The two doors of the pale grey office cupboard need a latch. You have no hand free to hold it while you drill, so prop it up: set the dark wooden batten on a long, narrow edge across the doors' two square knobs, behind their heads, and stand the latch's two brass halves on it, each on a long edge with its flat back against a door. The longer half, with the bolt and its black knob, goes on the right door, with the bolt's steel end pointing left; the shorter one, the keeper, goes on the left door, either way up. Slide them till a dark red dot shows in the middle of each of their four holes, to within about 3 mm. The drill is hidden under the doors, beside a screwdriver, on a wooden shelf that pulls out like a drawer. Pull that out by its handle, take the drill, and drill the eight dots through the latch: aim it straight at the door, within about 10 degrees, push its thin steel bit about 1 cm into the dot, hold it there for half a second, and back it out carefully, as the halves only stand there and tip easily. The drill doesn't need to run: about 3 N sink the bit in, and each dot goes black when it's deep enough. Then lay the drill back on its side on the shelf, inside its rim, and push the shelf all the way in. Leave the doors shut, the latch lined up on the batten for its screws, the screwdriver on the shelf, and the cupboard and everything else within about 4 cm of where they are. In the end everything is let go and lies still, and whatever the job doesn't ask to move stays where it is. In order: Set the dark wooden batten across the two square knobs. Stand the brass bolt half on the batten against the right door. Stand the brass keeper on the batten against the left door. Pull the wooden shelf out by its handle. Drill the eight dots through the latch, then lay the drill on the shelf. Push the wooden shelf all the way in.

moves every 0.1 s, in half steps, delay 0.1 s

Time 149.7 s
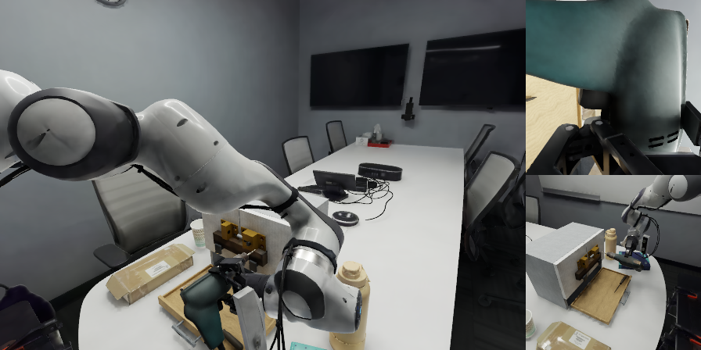C518 R465613383416522549484403516067e441514338

R523504517502496508490
R520504513502496508490
R515504511502496508490
R513502509500496508490
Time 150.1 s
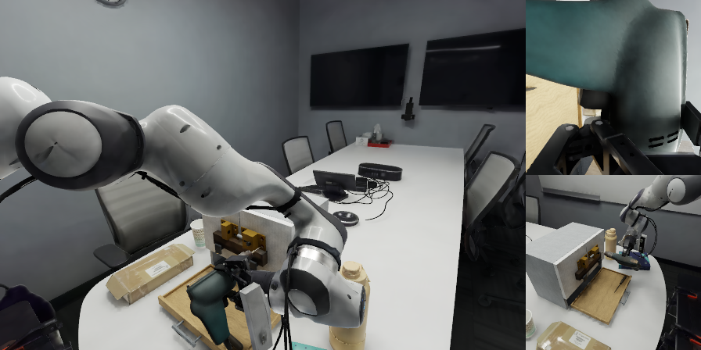C518 R468614386416522550484403516067e442518338

R511502510500496508490
R510500508500494506490
R508500506502494506490
R507500504502496506490
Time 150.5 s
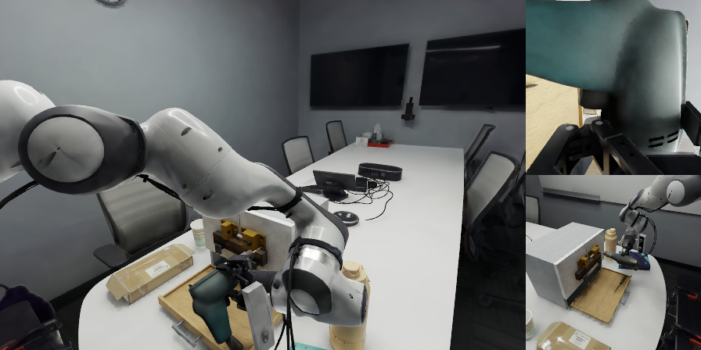C518 R469614387416522549484403516067e442519338

R505500503502496508490
R503502503500496508490
R505502505502496506490
R510502506
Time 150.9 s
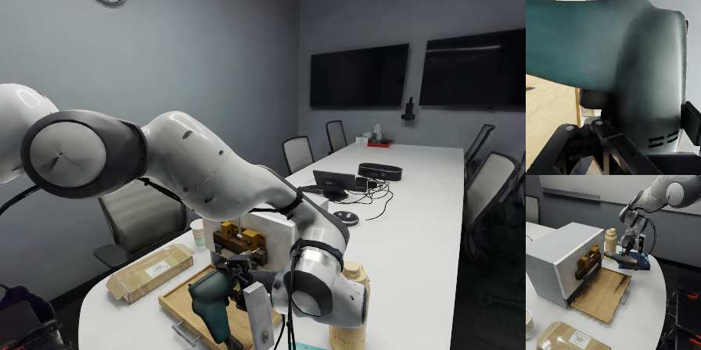C518 R468614387415520549487402516067e443521338

R512498507
R512494505
R509492504
R504494501
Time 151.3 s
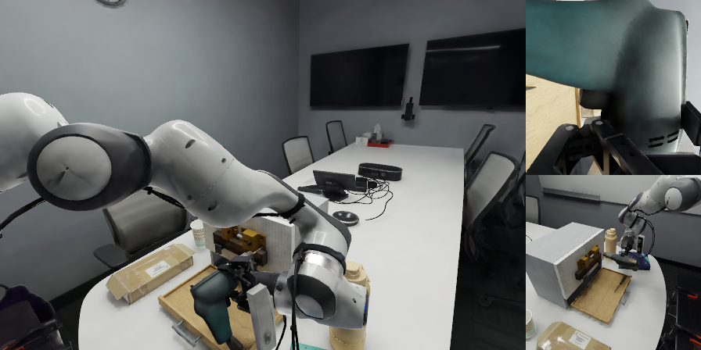C518 R469615387414519548487402515067e443524338

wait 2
R496500499
R496500499
R497502503
R500502506
R503502510
R505502511
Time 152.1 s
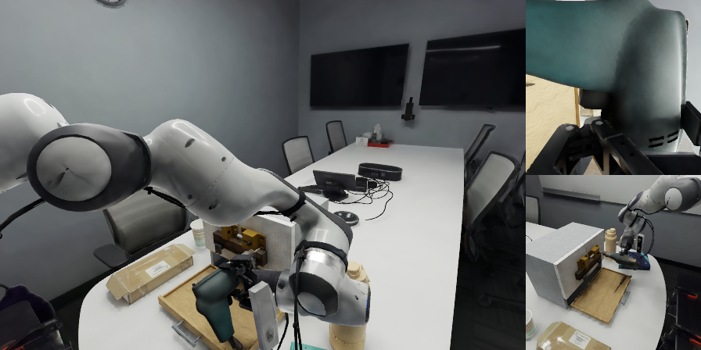C518 R470614388414519548487402515067e443524338

R510502514
R512502513
R514502515
R515502517
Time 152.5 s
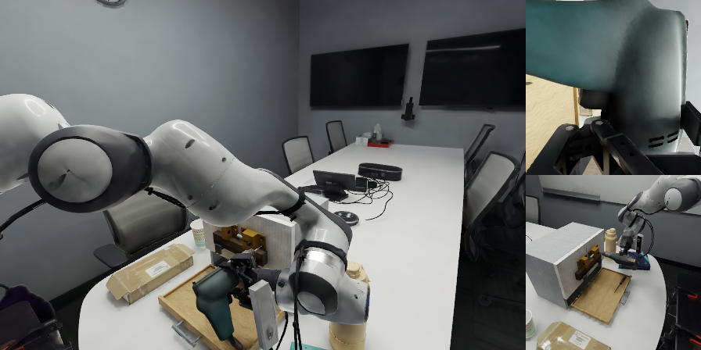C518 R470614389414519548487402515067e443524338

R515502517
R514504515
R512504515
R512504513
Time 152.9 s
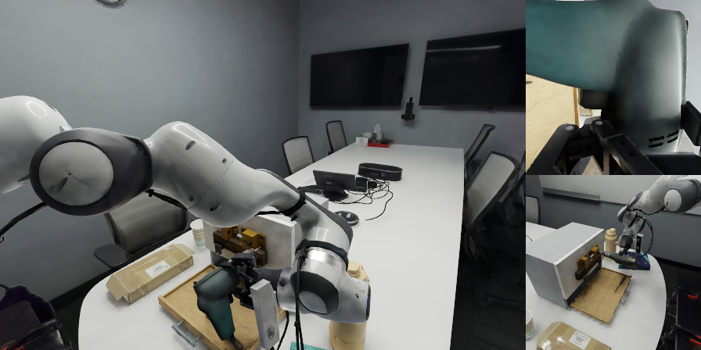C518 R471614389414519547487402515067e443525338

R509502512
R508502508
R505502505
R502502501
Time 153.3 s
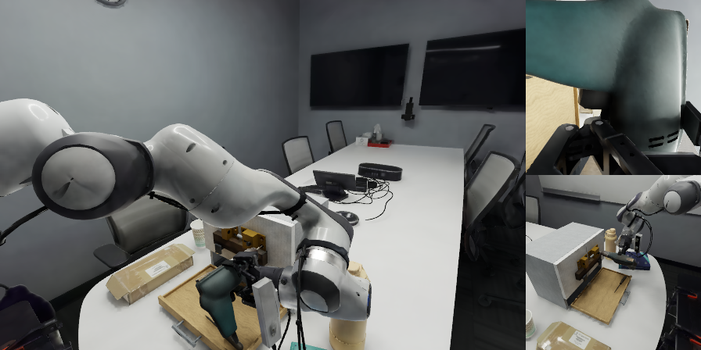C518 R472614390414519547487402515067e444526338

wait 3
R497500495
R493498489
R491498488
R488498485
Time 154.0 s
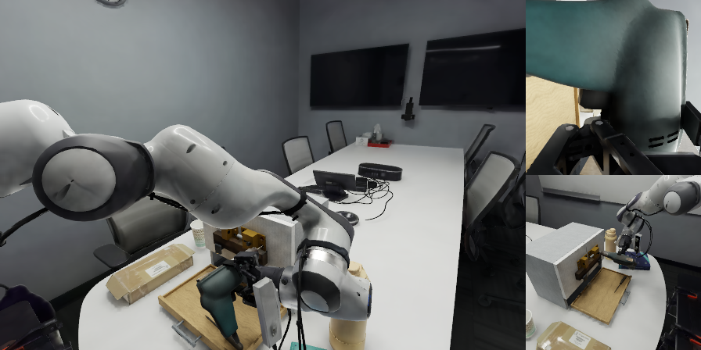C518 R472614391414519548487402515067e444527338

R486498487
R486498487
R487498489
R487498489
R485498489
R485498489
R481496484
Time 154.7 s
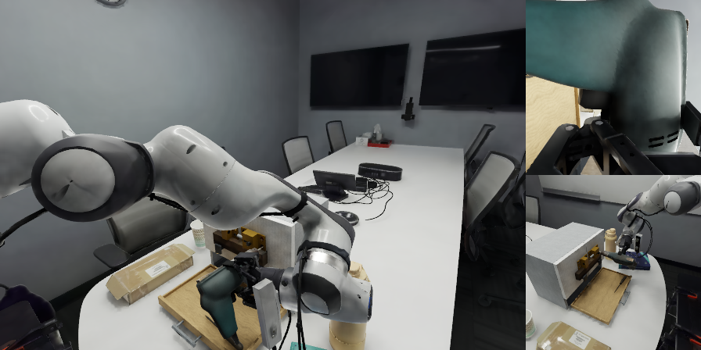C518 R472614390414519548487402515067e444527337

R480496478
R476496471
R473496466
R467494459
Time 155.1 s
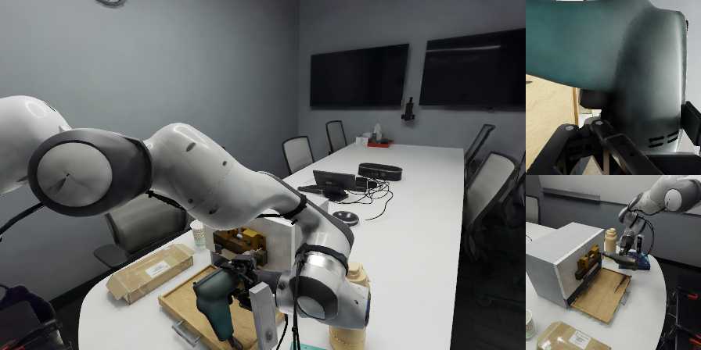C518 R470614388415517549489402515067e444525337

R459490453499496496490
R465478462499496496490
R472468472499496496490
R482462486497494495490
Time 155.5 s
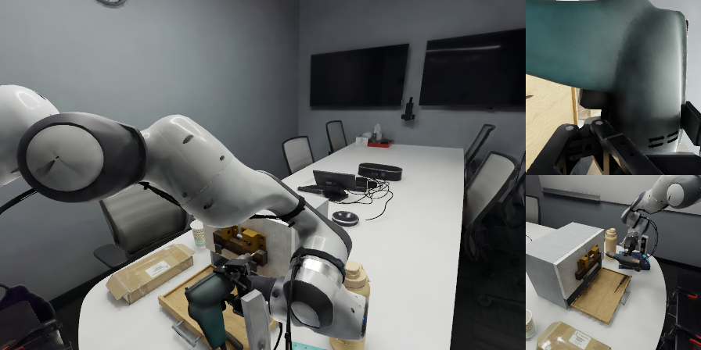C518 R467614384415517550489402514067e443521337

R490460494497494495490
R497470505497494495490
R504482509497494495490
R507492513495494497490
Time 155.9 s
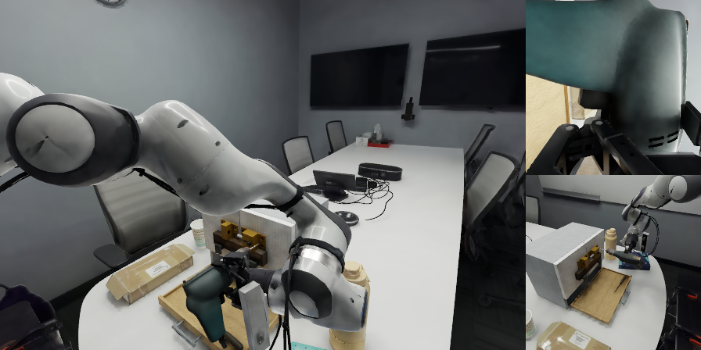C518 R467608384415517550488402514067e442516337

R512498515496496499490
R514500515
R516502514
R514504513
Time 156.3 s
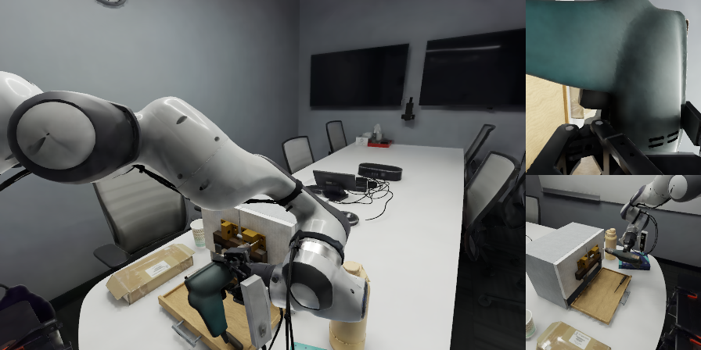C518 R468607386415519549487402514067e442515338

R513506511
R511508512
R511508510
R510508508
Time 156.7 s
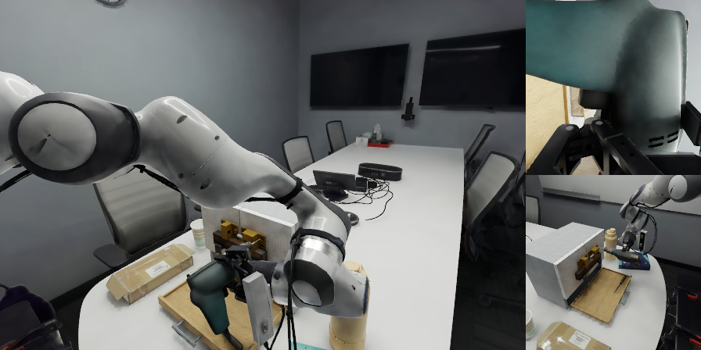C518 R468607387415519549487402515067e442515338

R510508506
R508506506
R508506506
R508506506
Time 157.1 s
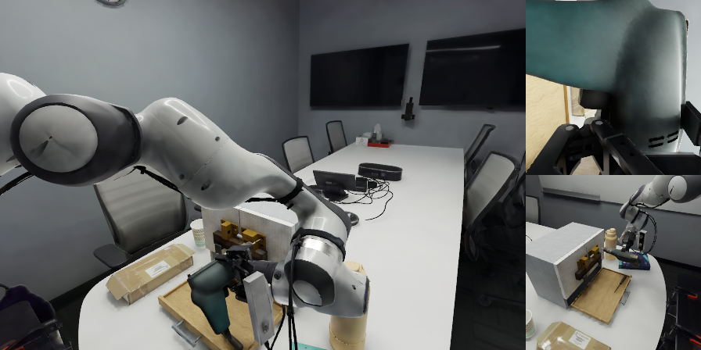C518 R469607387415519549486402515067e442516338

R507504504
R503502503
R500500500
hold
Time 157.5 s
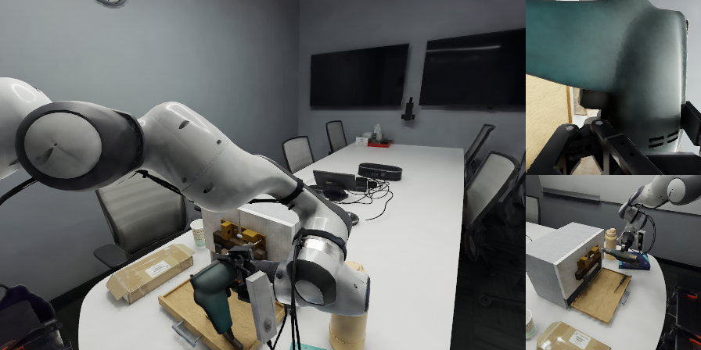C518 R470608388415520548486402516067e442518338

R499496498
R499496498
R499496498
hold
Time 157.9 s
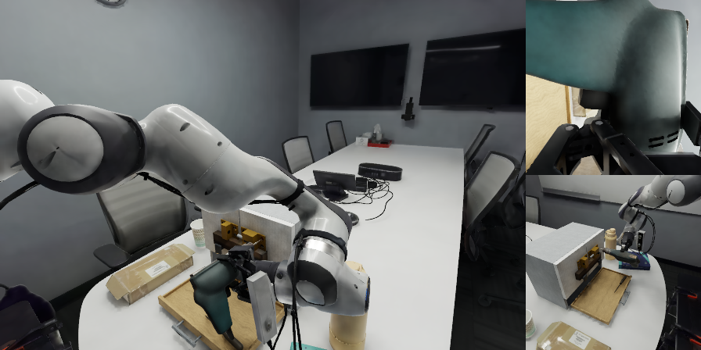C518 R470608388414519548487402515067e442519338

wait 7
R501498502
R503496505
R506496509
R509498510
R509498512
R512500513
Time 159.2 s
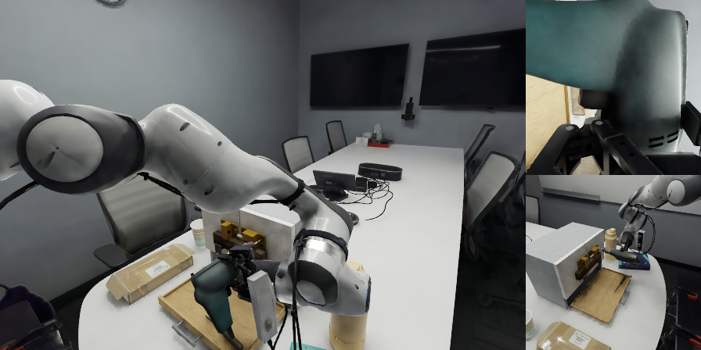C518 R470607388414519548487402515067e442519338

R512502515
R515502517
R515504517
R513506517
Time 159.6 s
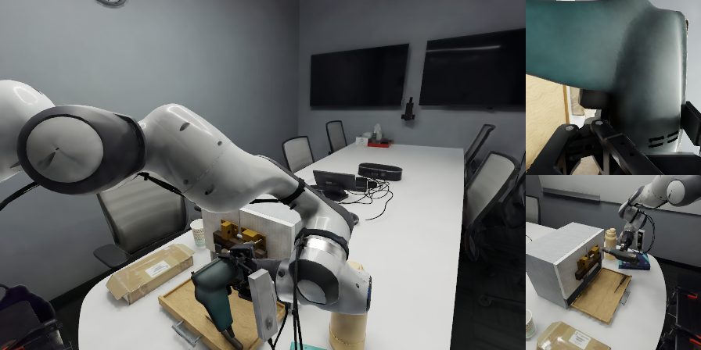C518 R470607388414518548488402516067e442519338

R513506517
R513506517
R513506517
R510504514
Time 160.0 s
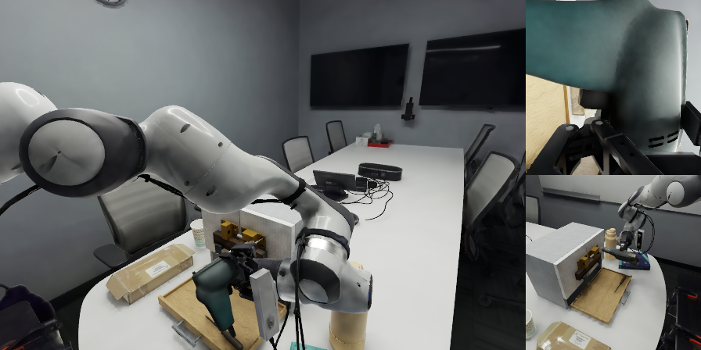C518 R471607389414519548487402516067e443520338

R505504511
R502502508
R499502504
hold
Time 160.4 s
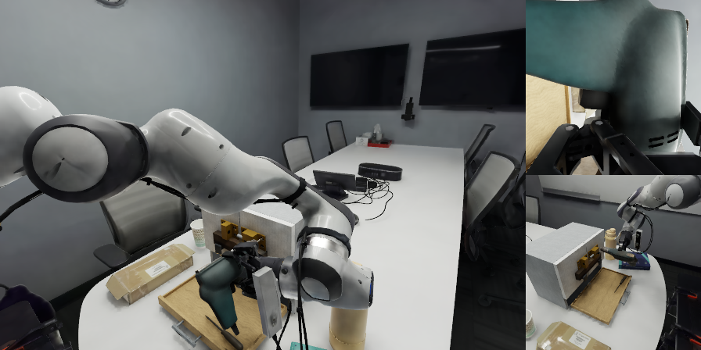C518 R472607390414519548487402515067e443521338

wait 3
R497500495
R494500491
R491498488
R488498485
R488498485
R488498485
R488498485
R488498485
R490498484
R492496486
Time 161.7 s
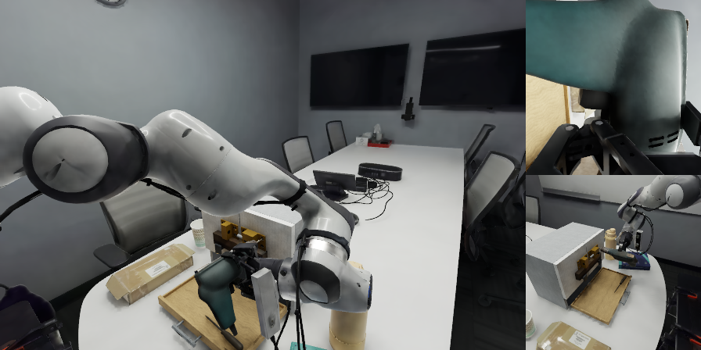C518 R472608390414518548488402515067e443521338

R489496482
R488496478
R483500473
R478502471
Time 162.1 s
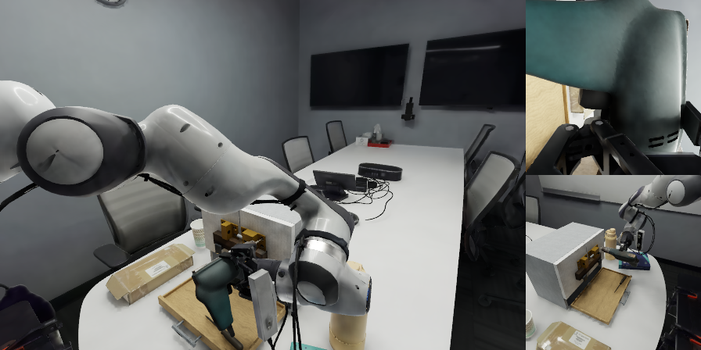C518 R471607389415518549488402515067e442519338

R469504461
R458504451
R452502444
R446502442497498497490
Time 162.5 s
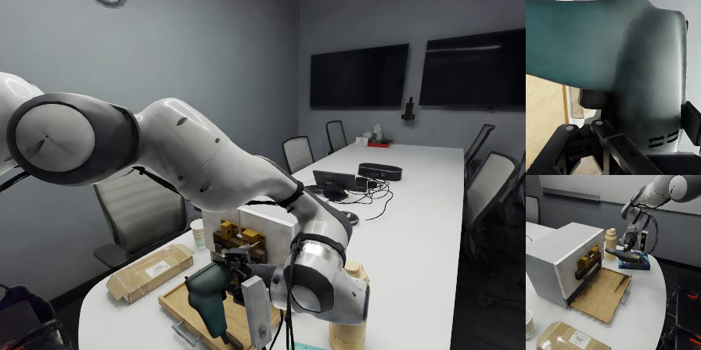C518 R467607384415518550488402515067e442515337

R446500458495512497490
R446500475496526499490
R447498495494538500490
R451496511494548502490
